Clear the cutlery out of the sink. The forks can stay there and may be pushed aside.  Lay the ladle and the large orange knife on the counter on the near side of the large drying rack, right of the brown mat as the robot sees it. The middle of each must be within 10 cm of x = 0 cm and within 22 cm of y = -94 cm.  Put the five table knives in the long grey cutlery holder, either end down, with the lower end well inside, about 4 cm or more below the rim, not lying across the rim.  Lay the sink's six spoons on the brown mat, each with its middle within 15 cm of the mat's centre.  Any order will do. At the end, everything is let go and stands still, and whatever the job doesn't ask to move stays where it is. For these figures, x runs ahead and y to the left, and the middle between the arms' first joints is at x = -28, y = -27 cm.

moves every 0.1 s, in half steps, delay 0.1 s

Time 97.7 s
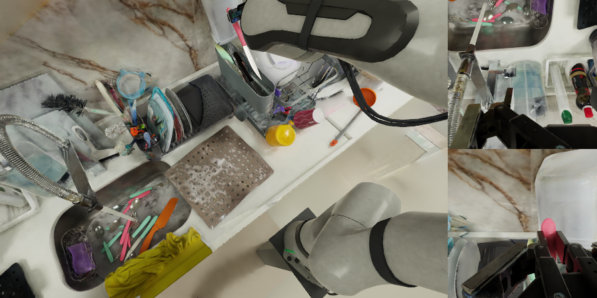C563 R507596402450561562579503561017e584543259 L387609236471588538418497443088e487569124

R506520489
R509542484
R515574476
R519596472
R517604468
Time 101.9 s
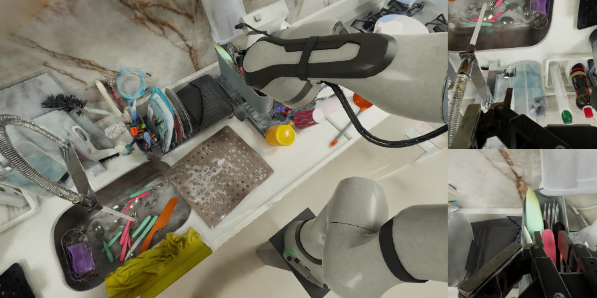C563 R512622394450560562579503561025e592545264 L387609236471588538418497443088e487569124

R505460444498488486500
R485486424500476473500
R453534395502456454500
R431574376503444442500
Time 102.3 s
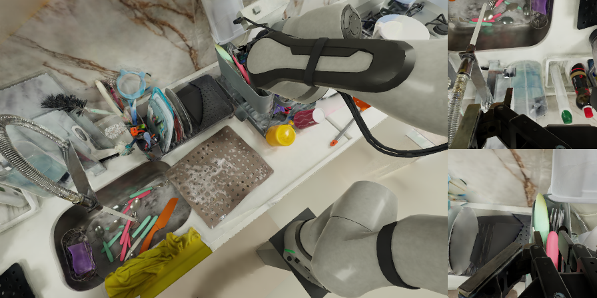C563 R510616388449564558573495569025e590544255 L387609236471588538418497443088e487569124

R416604365503434435500
R415616364506428432500
R419622372507424433500
R421628381509424434500
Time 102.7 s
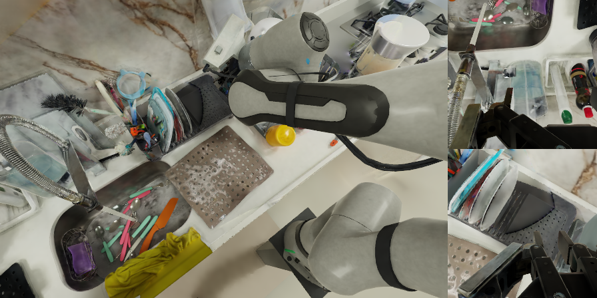C563 R495627368453577542540476589025e587544252 L387609236471588538418497443088e487569124

R418634389509422437500
R413638390510422440500
R409642392506420445500
R409642395506420449500
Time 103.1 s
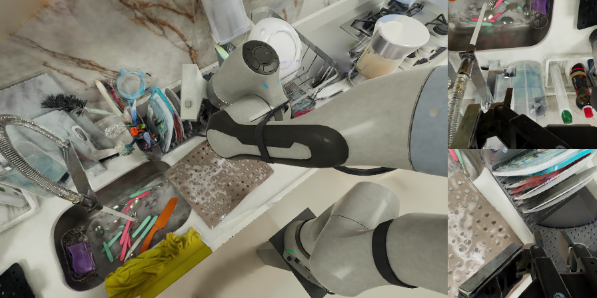C563 R481644349462588529492465593025e580542255 L387609236471588538418497443088e487569124

R408640399505420454500
R407640403504420458500
R406644405505420464500
R407646408503420470500
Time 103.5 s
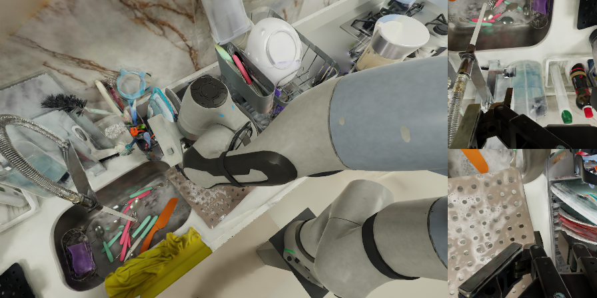C563 R466662331471594518447469579025e566542263 L387609236471588538418497443088e487569124

R404650411505422476500
R403652410505424484500
R401654411501430488500
R401652411499436492500
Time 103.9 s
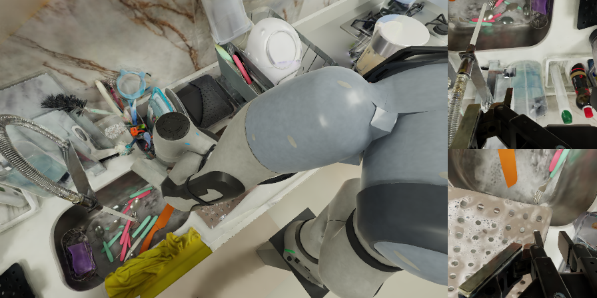C563 R452681315476597509416474549025e548547271 L387609236471588538418497443088e487569124

R401644419495444496500e366582572
R402636424493452500500e377590571
R399630432490460503500
R399626442489466504500
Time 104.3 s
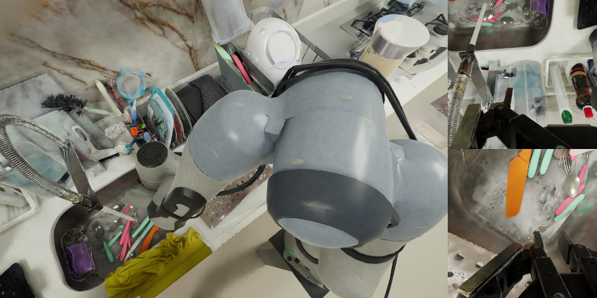C563 R438700301476597501405476521025e529557278 L387609236471588538418497443088e487569124

R394622448485476506500
R388622449484482508500
R386618452480490507500
R382614454477494508500
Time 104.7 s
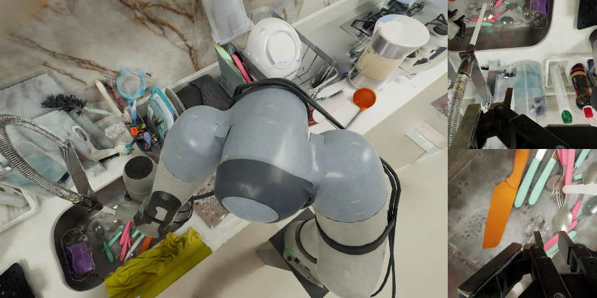C563 R422715292474596492404474510025e515571285 L387609236471588538418497443088e487569124

R392602461475502504500
R401592469474506501500
R420572477475510496500
R434556481478512493500
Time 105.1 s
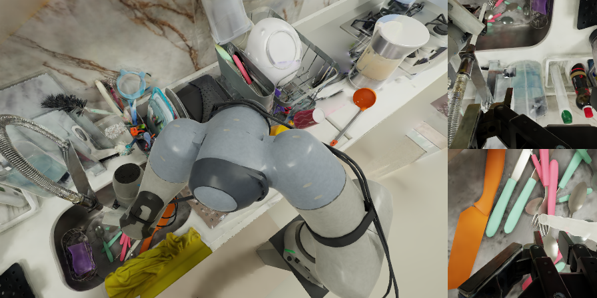C563 R407728286471594483404473512025e506587291 L387609236471588538418497443088e487569124

R460538487482510494500
R478524489486510495500
R496516489488510496500
R506512489489508494500
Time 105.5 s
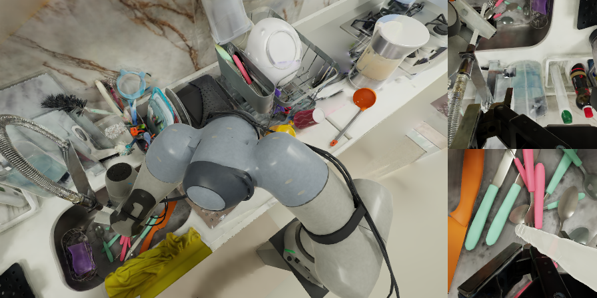C563 R399732285472594479404474514025e502596292 L387609236471588538418497443088e487569124

R508512489489508494500
R510512490491508496500
R508512493492506497500
R506510495494504498500
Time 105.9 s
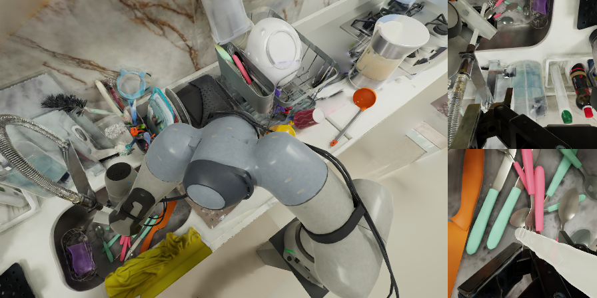C563 R399733284472593477404476517025e502596293 L387609236471588538418497443088e487569124

R504506498
hold
hold
hold
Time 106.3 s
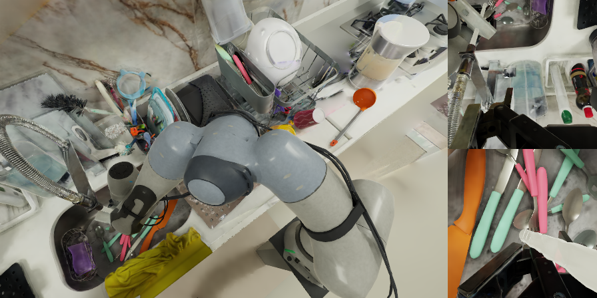C563 R400734284473593475405477519025e503598295 L387609236471588538418497443088e487569124

hold
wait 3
R495520494
R488542489
R482562484
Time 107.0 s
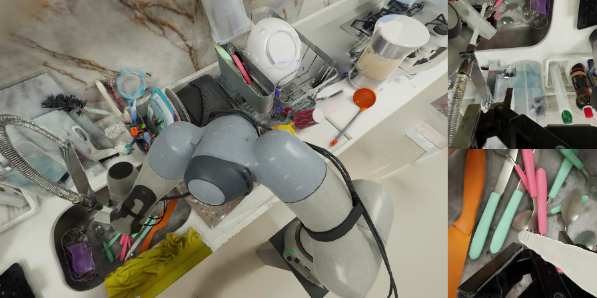C563 R400734284473593475405477519025e502599294 L387609236471588538418497443088e487569124

R474578481
R475572486
R475560494
R477544500506500502500
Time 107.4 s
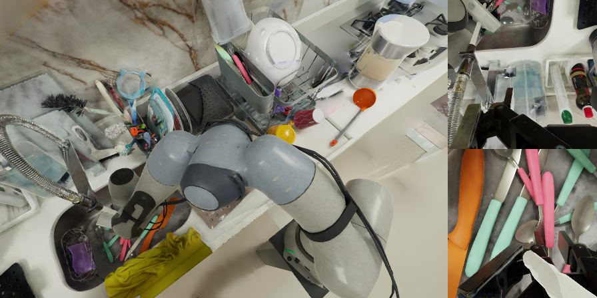C563 R398743280474593473404479519025e500605293 L387609236471588538418497443088e487569124

R479534504506500502500
R482528504507500500500
R486528502507500500500
R490522503507500500500
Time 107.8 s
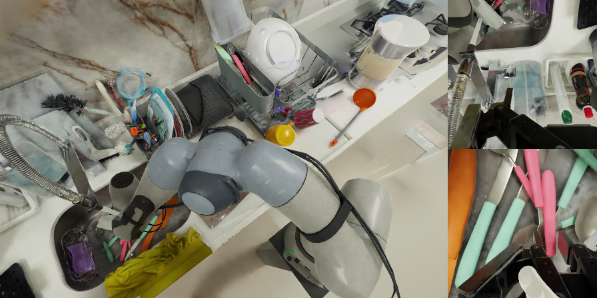C563 R396747279473593473404478520025e498611292 L387609236471588538418497443088e487569124

R493516502506500502500
R494510505506500502500
R494508508506500502500
R494506508506500502500
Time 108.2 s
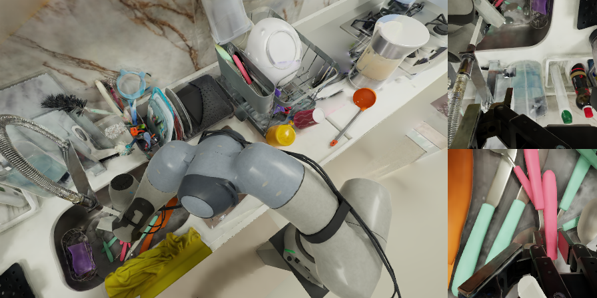C563 R396749279474593474404478520025e497612291 L387609236471588538418497443088e487569124

R497506508506500502500
R496506505
R498506503
R497504500
